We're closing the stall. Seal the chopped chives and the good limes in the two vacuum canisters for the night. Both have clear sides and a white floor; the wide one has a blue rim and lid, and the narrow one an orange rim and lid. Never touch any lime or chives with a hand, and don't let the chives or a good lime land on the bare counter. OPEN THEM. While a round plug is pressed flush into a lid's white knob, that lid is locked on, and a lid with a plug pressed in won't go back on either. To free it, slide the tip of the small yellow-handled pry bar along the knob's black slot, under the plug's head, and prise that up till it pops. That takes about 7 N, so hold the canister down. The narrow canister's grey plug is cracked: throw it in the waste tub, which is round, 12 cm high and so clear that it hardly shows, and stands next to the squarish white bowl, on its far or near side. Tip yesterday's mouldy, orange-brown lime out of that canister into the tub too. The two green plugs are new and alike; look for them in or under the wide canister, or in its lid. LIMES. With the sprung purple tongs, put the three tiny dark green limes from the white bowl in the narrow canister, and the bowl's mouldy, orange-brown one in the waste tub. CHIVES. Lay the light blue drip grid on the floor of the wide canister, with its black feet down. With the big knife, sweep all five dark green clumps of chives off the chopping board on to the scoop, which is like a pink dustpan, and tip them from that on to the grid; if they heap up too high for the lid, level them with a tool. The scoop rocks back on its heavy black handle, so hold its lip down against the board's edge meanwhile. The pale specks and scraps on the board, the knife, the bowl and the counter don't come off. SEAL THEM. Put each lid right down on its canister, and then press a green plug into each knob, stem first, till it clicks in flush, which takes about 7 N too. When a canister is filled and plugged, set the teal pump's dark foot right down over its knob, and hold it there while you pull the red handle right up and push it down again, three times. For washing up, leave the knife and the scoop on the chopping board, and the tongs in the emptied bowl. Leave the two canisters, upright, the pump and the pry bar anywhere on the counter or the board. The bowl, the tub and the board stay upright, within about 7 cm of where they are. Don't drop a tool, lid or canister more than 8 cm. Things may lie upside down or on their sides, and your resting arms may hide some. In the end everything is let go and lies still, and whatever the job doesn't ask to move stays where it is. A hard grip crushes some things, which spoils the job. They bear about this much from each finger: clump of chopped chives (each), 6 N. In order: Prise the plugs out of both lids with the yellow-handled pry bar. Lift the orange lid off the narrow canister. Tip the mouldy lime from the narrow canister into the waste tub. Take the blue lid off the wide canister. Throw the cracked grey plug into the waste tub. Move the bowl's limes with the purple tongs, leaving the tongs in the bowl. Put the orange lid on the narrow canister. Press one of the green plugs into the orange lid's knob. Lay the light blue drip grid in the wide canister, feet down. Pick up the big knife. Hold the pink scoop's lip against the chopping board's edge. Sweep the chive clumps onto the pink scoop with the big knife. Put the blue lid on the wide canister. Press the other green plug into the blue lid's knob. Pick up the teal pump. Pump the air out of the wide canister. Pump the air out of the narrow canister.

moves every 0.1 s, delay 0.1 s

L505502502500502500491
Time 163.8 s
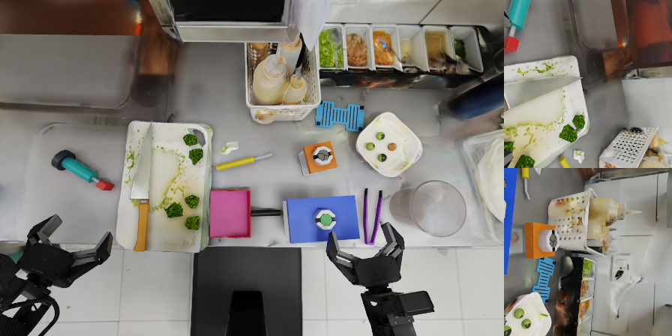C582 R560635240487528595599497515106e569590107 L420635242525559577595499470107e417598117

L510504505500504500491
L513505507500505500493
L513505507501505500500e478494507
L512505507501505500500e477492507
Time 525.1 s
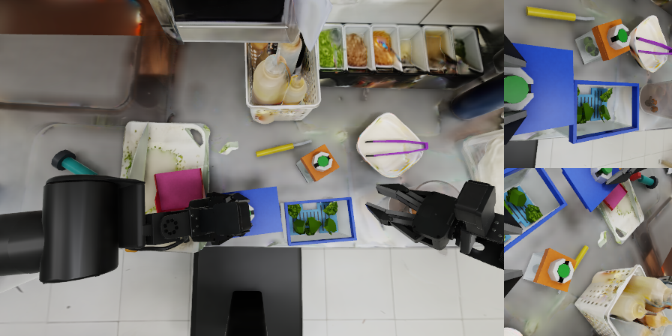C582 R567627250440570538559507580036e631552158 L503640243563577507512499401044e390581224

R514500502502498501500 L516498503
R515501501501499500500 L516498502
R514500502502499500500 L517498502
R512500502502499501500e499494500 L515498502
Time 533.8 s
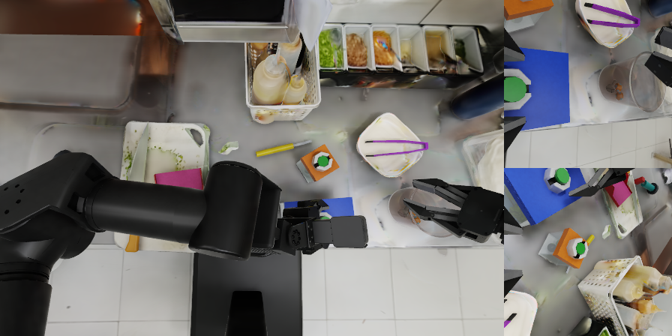C582 R586627252435565540552500585036e631550156 L546642237564577504507500400056e432594242

L503484501
L504484500
L503488500
L502494501500500500460
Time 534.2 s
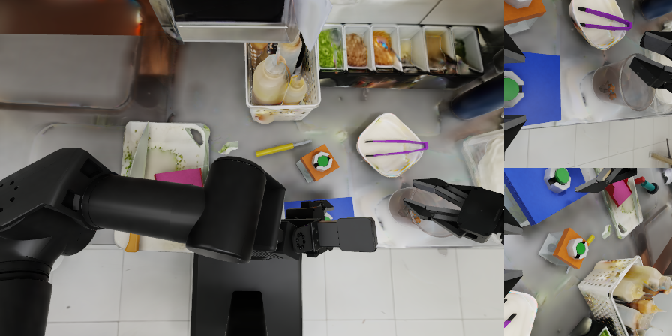C582 R586627252435565540552500585036e631550156 L547636237565576505507500400053e433592243

L500498501500500500460e501494503
L500499501500500500460e500495502
L499500501500500501477
L500500500500500501491
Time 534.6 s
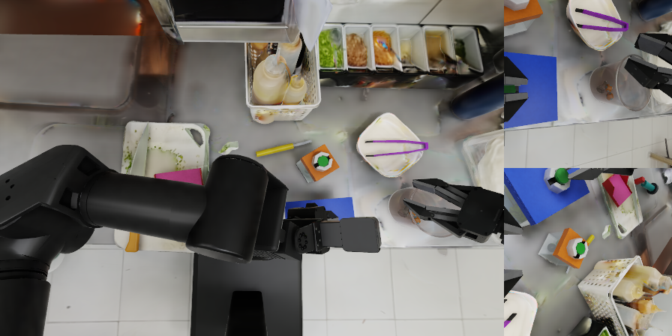C582 R586627252435565540552500585036e631550156 L547635237565576505507500400004e433590244

hold
hold
hold
L500503500
L500505500
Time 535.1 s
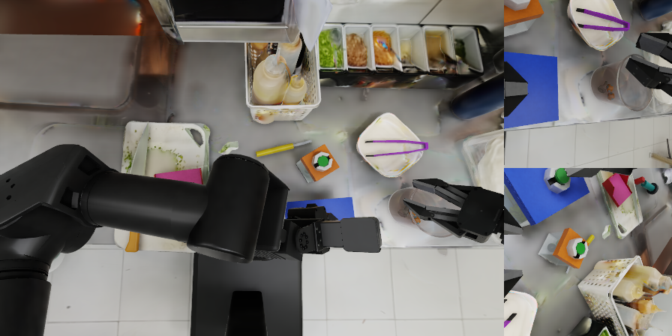C582 R586627252435565540552500585036e631550156 L547635237564576505507500400000e434590244

L500507499
L499507499
L499507499
L499506499
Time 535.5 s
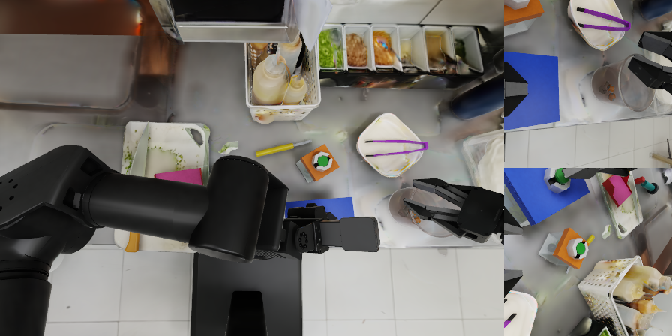C582 R586627252435565540552500585036e631550156 L548637238564576505507501400000e434591243

L499506499
L499506499
L499507499
L499507499
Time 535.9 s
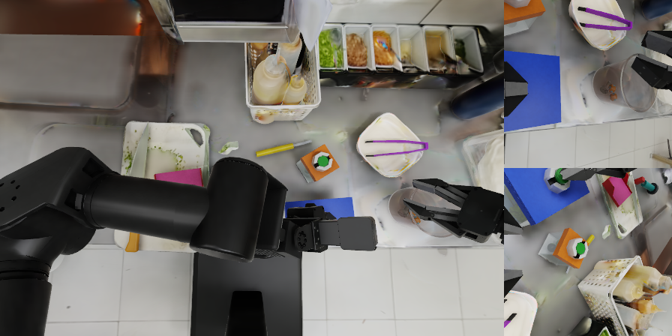C582 R586627252435565540552500585036e631550156 L548638238565576505507501400000e433591243

L498508499
L498510498
L497511498e497499500
L496512498e497498500
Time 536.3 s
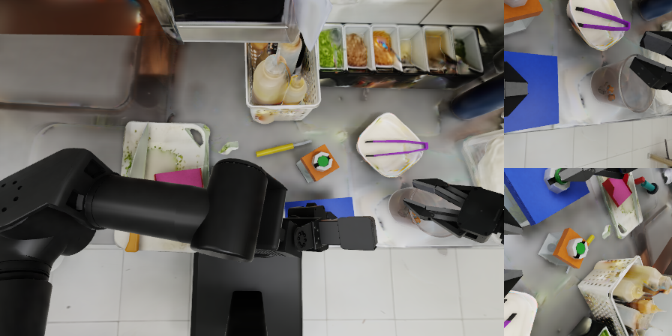C582 R586627252435565540552500585036e631550156 L549639238566575505507501400000e433592243

L495511499
L496508499
L498504500
L498504500
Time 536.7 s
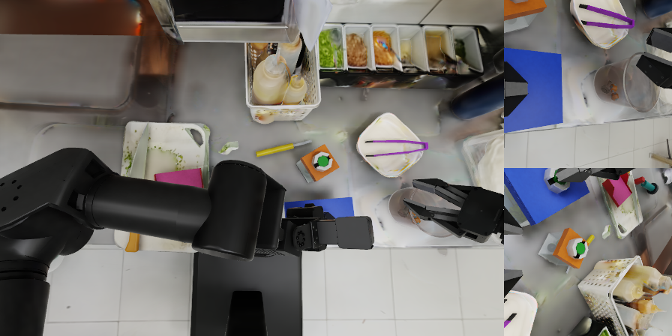C582 R586627252435565540552500585036e631550156 L548641237565576505507500400000e433591243

L498504499
L498504500
L498503500
L498503500
L498504500
L498504499
L498503500
L498503500
L498504499
L498498500
L498492500
L499487500
L502482501
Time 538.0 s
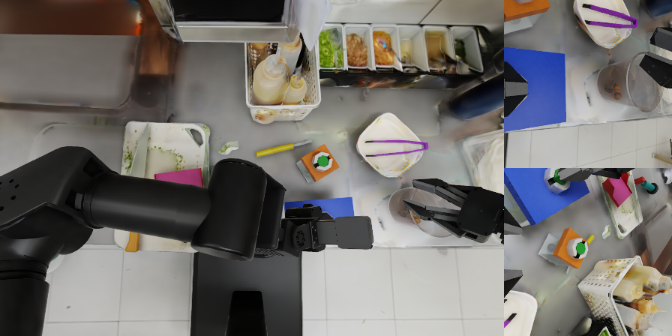C582 R586627252435565540552500585036e631550156 L547640237563577504507500400000e433590243

L496487501501501499514
L490492502501502500506
L486495504501502502500
L487494505
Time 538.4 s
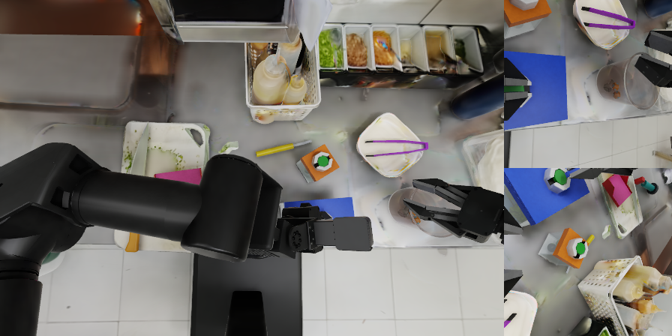C582 R586627252435565540552500585036e631550156 L544637238563578503505500400005e431588244

L487494504501501501500
L487496503501501502500
L488497503501502502506
L488499503501502501506
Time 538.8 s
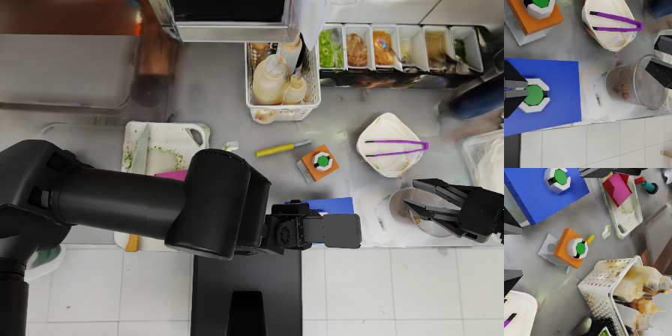C582 R586627252435565540552500585036e631550156 L538636239560580503503501400003e427585244

L487500504502501502500
L486501502e490491500
L487501502501502502500
L485501503501502502500
